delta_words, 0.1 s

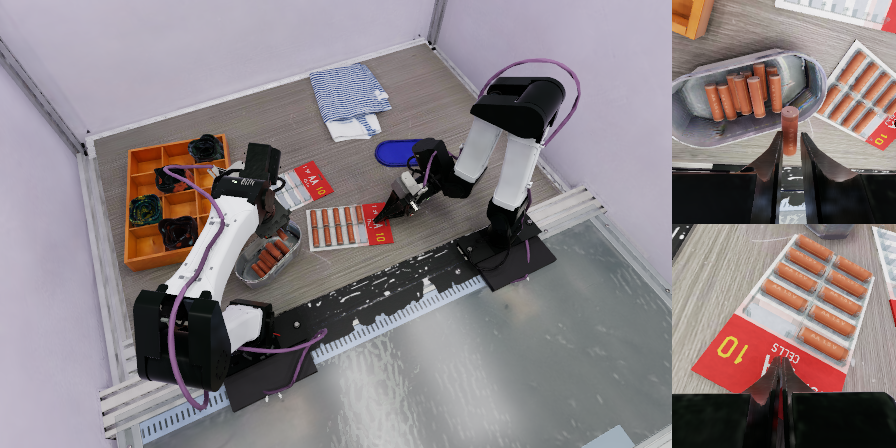R 105 852 522, -84 27 -46, -53 -24 81, 0. L -132 752 441, -10 90 43, 74 -22 63, 13. Camera 873, 0 86 51, 100 0 0

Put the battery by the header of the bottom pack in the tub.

R right 17 down 23 near 8 tipnear 3 cw 2 tipright 5 L left 36 down 32 near 17 tipnear 7 ccw 4 tipleft 3 close 13
